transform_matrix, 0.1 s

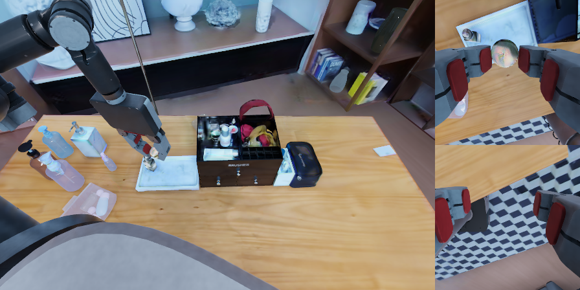R 334 -437 281, -2 -2 -100, -5 -100 2, 105. L 345 407 221, 13 -3 -99, 12 -99 5, 40. Base. Head 27 52. Camera 73 36 790, 55 28 -79, 45 -90 -1
right matrix: 0.999 -0.047 -0.019 0.334 -0.047 -0.999 -0.016 -0.437 -0.018 0.016 -1.000 0.281; gripper: 0.105
left matrix: 0.984 0.119 0.131 0.345 0.125 -0.992 -0.033 0.407 0.126 0.049 -0.991 0.221; gripper: 0.040
base: 0.000 0.000 0.000
head: 0.465 0.901

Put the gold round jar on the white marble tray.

right matrix: 0.999 -0.046 -0.019 0.334 -0.046 -0.999 -0.015 -0.437 -0.018 0.016 -1.000 0.281
left matrix: 0.989 0.100 0.107 0.331 0.091 -0.992 0.089 0.459 0.115 -0.078 -0.990 0.217
head: 0.464 0.900
